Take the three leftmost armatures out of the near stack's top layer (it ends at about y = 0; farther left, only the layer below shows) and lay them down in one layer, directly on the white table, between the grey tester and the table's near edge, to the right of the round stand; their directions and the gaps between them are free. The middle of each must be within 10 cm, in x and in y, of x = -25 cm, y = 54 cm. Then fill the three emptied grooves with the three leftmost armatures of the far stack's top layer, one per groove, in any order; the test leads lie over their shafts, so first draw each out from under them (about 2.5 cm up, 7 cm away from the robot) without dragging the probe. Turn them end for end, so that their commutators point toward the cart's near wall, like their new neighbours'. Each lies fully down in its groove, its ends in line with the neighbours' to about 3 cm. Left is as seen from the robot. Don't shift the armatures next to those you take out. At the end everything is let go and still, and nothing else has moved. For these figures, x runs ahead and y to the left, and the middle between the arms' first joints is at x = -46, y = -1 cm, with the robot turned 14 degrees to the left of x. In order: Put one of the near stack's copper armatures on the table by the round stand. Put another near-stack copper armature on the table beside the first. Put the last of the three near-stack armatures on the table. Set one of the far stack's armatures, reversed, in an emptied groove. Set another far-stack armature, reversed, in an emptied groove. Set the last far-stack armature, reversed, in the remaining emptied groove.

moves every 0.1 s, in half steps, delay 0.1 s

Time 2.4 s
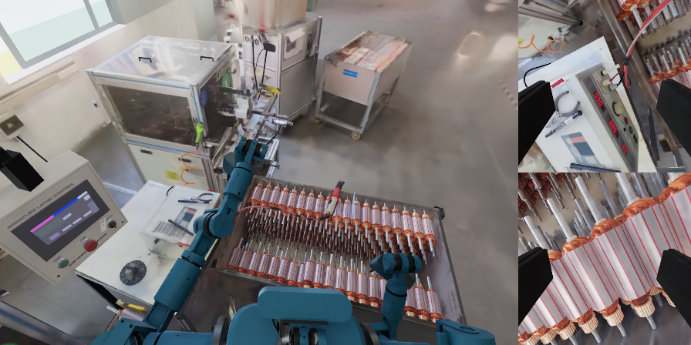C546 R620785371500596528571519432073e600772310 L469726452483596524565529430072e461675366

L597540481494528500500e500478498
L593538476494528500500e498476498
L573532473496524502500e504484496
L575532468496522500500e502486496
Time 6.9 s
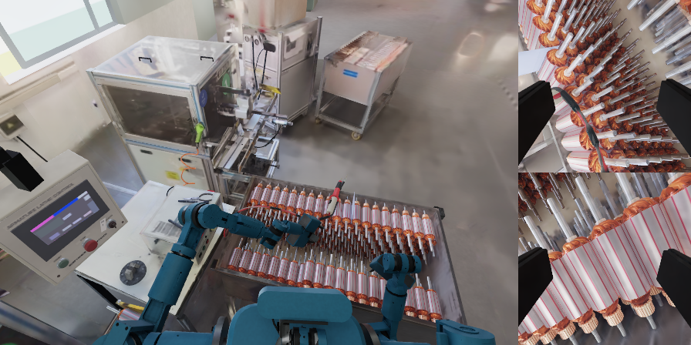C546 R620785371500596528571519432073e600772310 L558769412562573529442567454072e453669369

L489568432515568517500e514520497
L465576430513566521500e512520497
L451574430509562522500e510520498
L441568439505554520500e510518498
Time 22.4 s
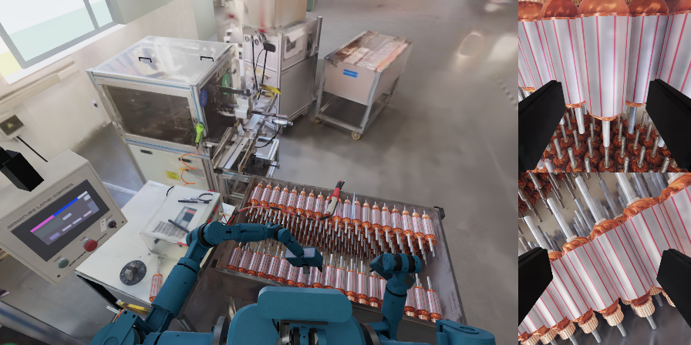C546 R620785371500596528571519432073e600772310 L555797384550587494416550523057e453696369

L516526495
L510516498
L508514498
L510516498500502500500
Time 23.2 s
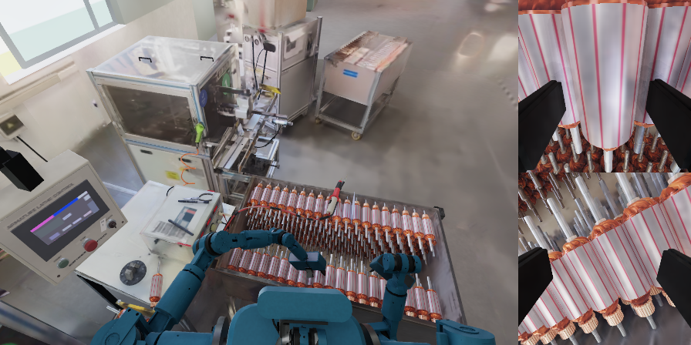C546 R620785371500596528571519432073e600772310 L559804383550587494417550524057e458703366

L504506500
L502504500
L502502498500500500460e496512498
L500502500500500500460e494510500
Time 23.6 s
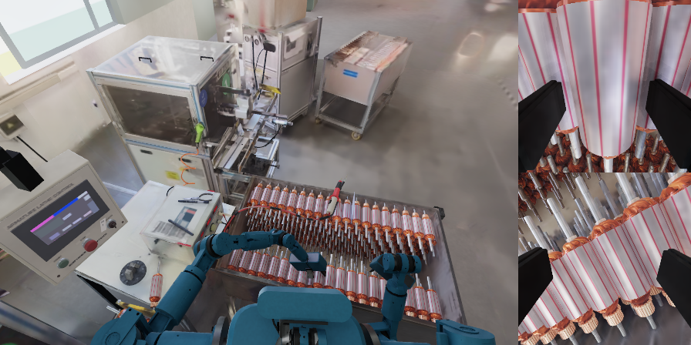C546 R620785371500596528571519432073e600772310 L559805383549587494416549524046e458705365

L500500500500500500460
L500500500500500500460
L500500500500500500460
L490482504
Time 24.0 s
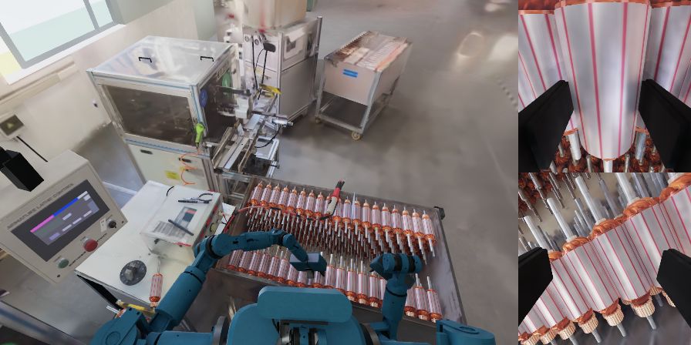C546 R620785371500596528571519432073e600772310 L559805383550587493417550524046e457705365

L482462509
L477434513
L477414515
L479404513
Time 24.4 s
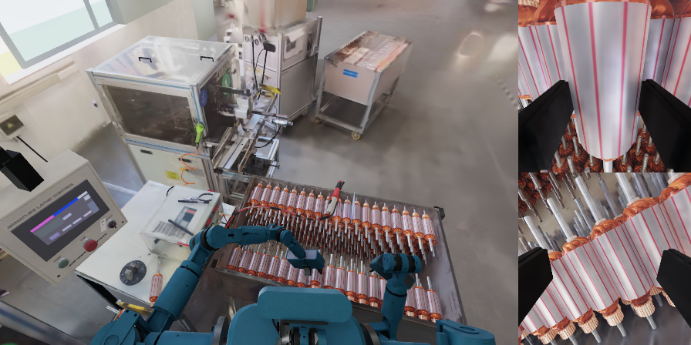C546 R620785371500596528571519432073e600772310 L555797383549587493416549524046e454696369

L478400511502498500490
L472400501502492504490
L466404494504486508490
L457410482507480512490
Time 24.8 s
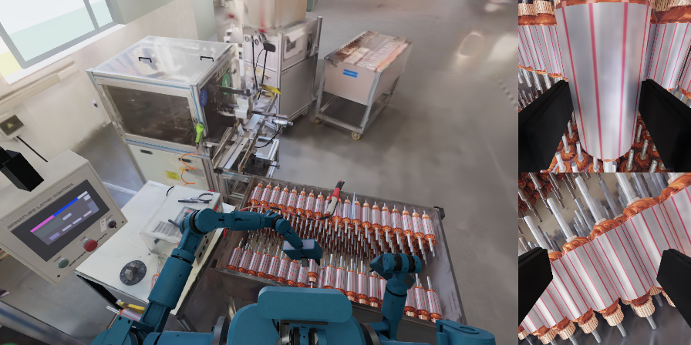C546 R620785371500596528571519432073e600772310 L549777383547588495414547520046e448676371

L453414474507476514490e497362472
L451418474507476514490e504366458
L453420472507474514490
L459434478507478514490
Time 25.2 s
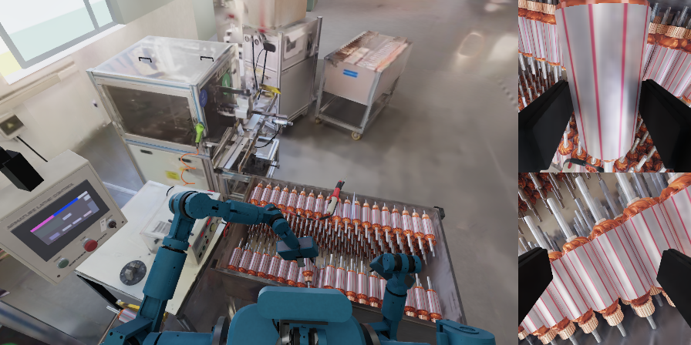C546 R620785371500596528571519432073e600772310 L537759376536593508407536502046e448647364

L467446482505484512490
L484470491502492506490
L498490500
hold
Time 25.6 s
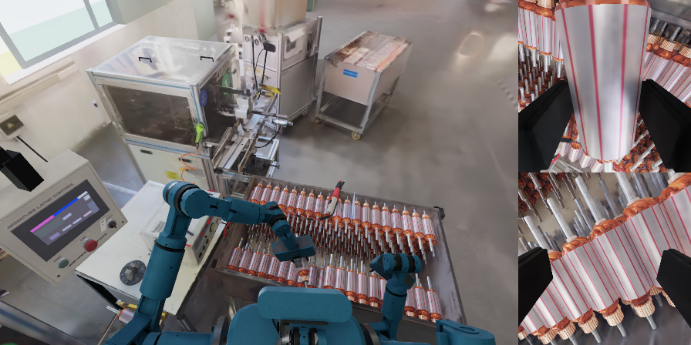C546 R620785371500596528571519432073e600772310 L533752374530595512405531496046e450634356

hold
L472510501500498506490e492496500
L390540501495492522490e476492505
L290568496488484543490e455488512
L213574481485478557490e437486517
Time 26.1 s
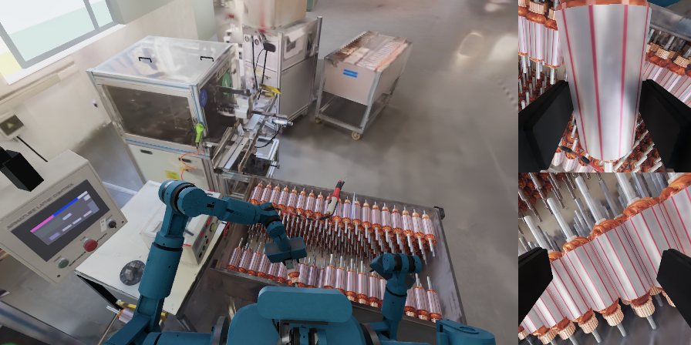C546 R620785371500596528571519432073e600772310 L510760374513599509402514489046e445632358

L179556453481474563490e427486517
L180528423477474563490e423488516
L219502407477478555490e427492513
L288486410480482543490e440494509
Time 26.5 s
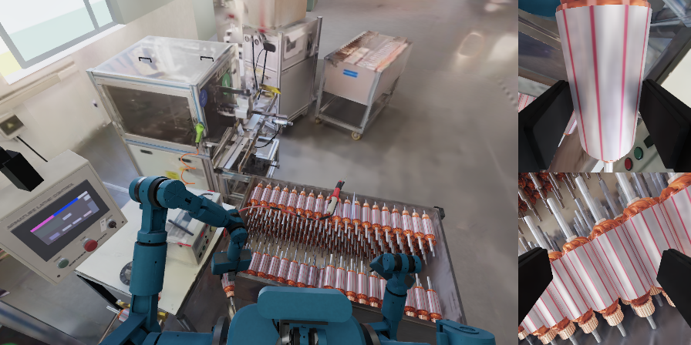C546 R620785371500596528571519432073e600772310 L444767360468594492410467473046e432630361

L377484440487488525490e462498506
L455494478496496508490e484498503
L492500496
hold
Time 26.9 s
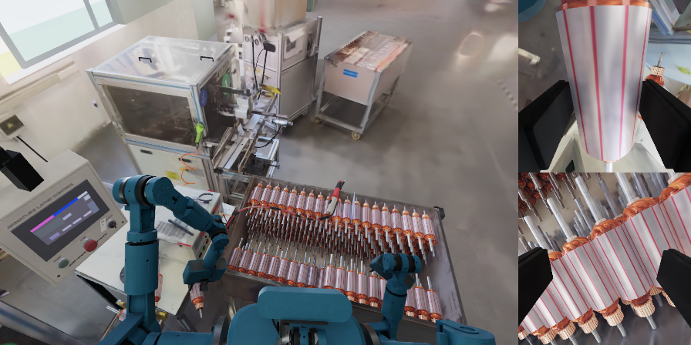C546 R620785371500596528571519432073e600772310 L429765352459590486415456470046e426630362

hold
hold
L488512505500498502490e502510506
L455544512500496504490e499532522
L413576516502492508490e496556536
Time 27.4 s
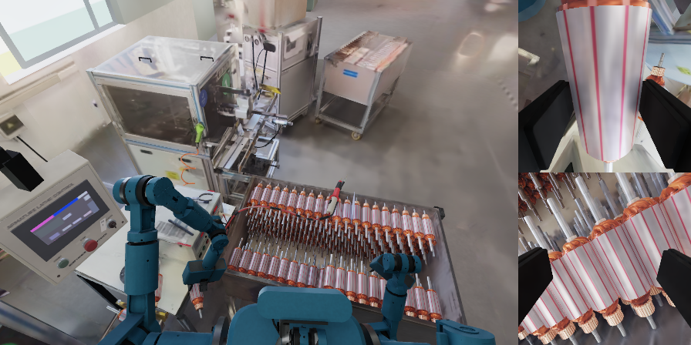C546 R620785371500596528571519432073e600772310 L427767353458590486415456470046e426632363

L382594508501490512490e492574544
L373592492497494512490e490582545
L385574481496496510490e488572535
L423544482496496506490e491546520
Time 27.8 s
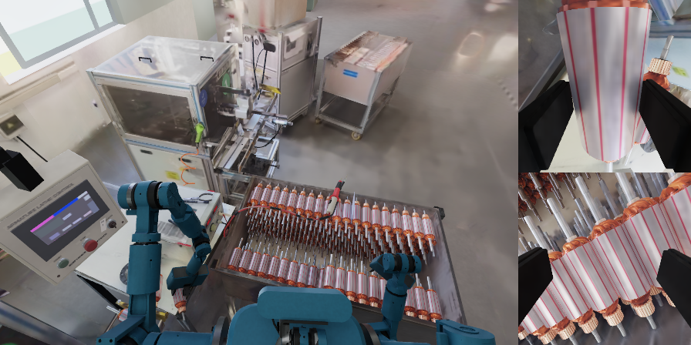C546 R620785371500596528571519432073e600772310 L404786354453587484420451466046e424645371

L469518489e496518508
L494504496
hold
hold
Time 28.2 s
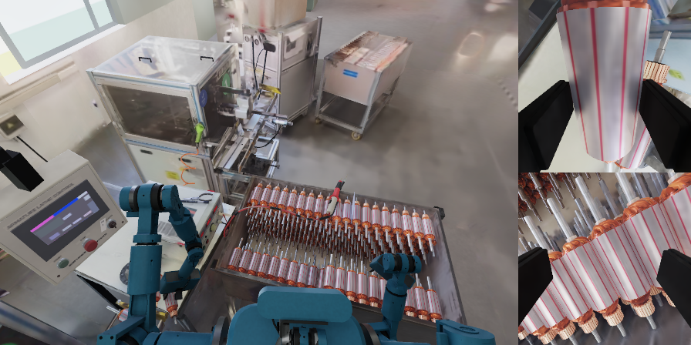C546 R620785371500596528571519432073e600772310 L397790353452586482422449465046e423650373

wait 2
L500502500
L500504500
L500504500
L500504500
L500504500
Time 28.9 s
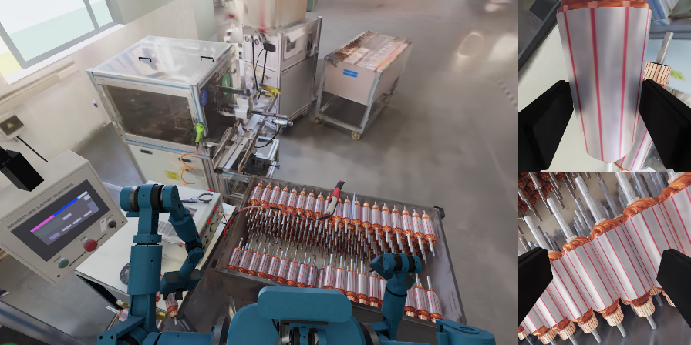C546 R620785371500596528571519432073e600772310 L397790353452586482422449465046e423651373

L500504500
L500506500
L500504500
L500504500
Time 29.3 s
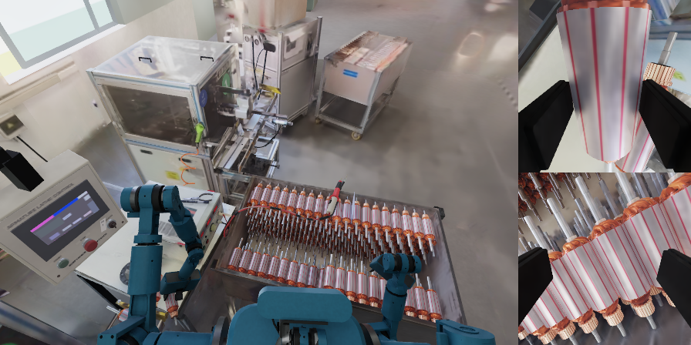C546 R620785371500596528571519432073e600772310 L397791353452586482422449465046e423652374

L500504500e488508503
L500506500e488508503
L500506500
hold
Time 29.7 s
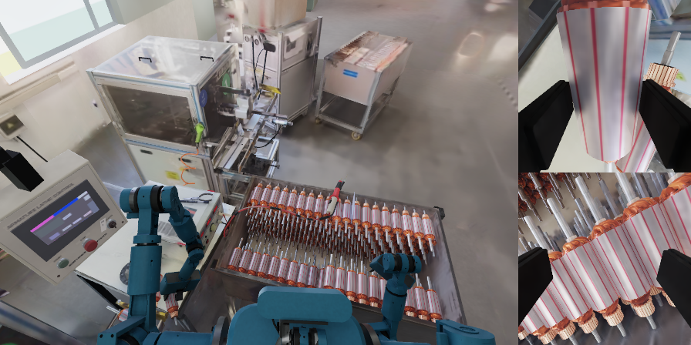C546 R620785371500596528571519432073e600772310 L397792353452586482422449465046e422653374

L500504500
L500504500
L500504500
L500504500
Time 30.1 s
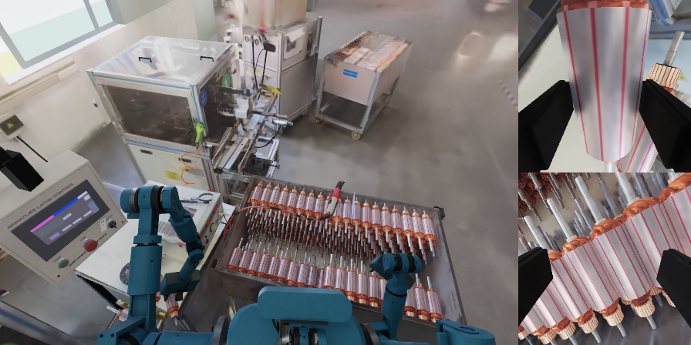C546 R620785371500596528571519432073e600772310 L397793353452586482422449465046e422653374

L500504500
L500500500
L500500500
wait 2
L500500500500500500514
L500500500500500500511
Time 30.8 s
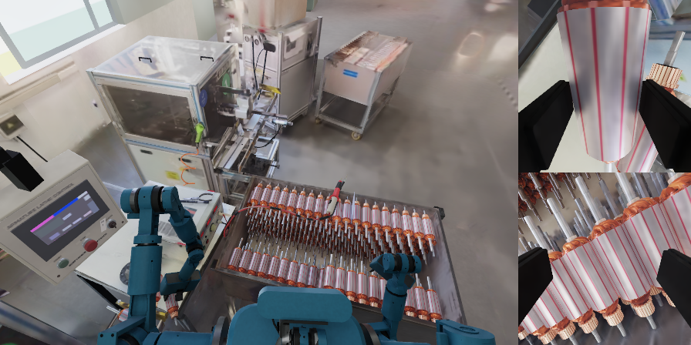C546 R620785371500596528571519432073e600772310 L397793353452586482422449465048e422654374

L500500500500500500508
hold
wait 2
L506474502
L512448505
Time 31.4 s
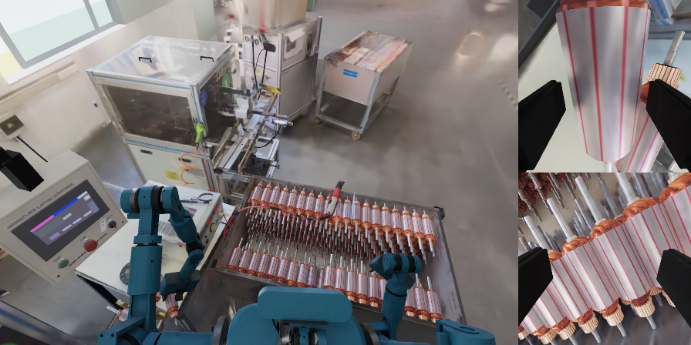C546 R620785371500596528571519432073e600772310 L396792353451585482422448465057e422652374

L527426519498502500500
L539414526496504500500
L552414538492508498500
L558414545488510501500e481456475
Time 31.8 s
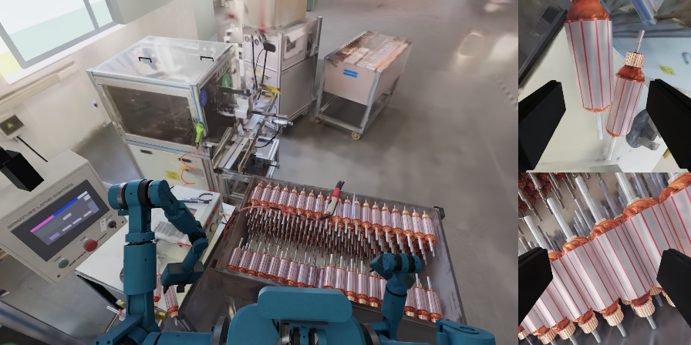C546 R620785371500596528571519432073e600772310 L404774357450584480421446471057e419639368

L560416547488510501500
L560418547490510498500
L560416547490510498500
L560416547488510501500
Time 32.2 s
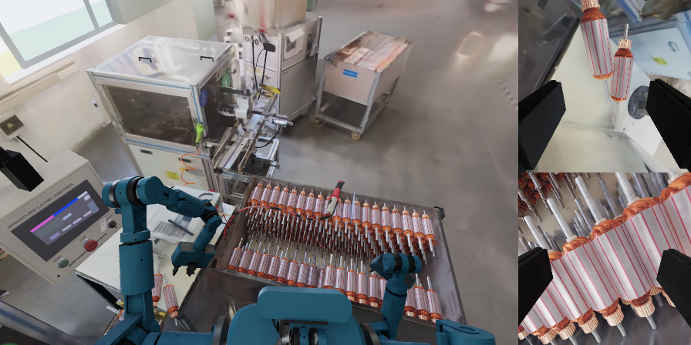C546 R620785371500596528571519432073e600772310 L416755367448582476420443482057e419632364

L550430540490508500500
L542444532494508500500
L521470517
L506492506
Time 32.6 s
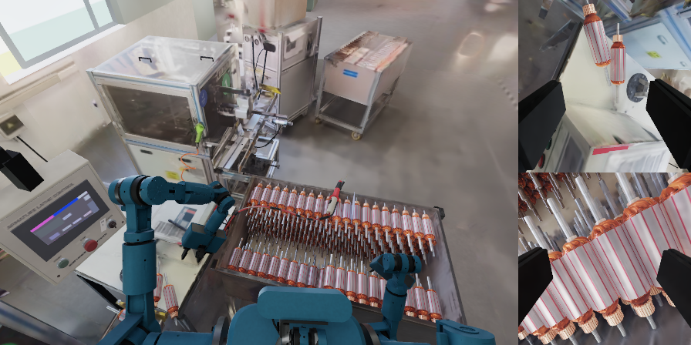C546 R620785371500596528571519432073e600772310 L424744373446580475419442490057e423629362

hold
hold
L514514509502504496500e504510506
L554554538505512488500e517536521
L611602565511524473500e534572536
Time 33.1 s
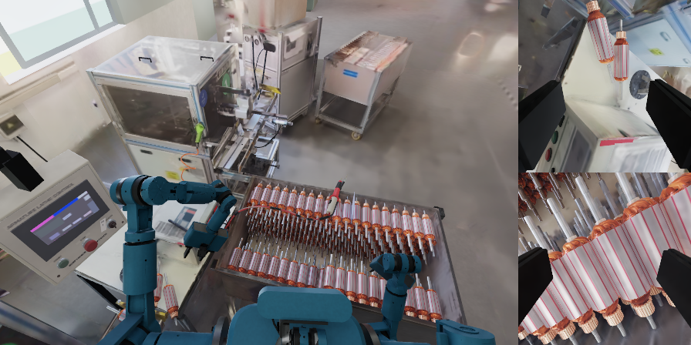C546 R620785371500596528571519432073e600772310 L429748377449583478416446491057e426635364

L674642576514534459500e548604546
L735662567516538447500e560632545
L788664541513538435500e566654537
L825646505511534425500e567666523
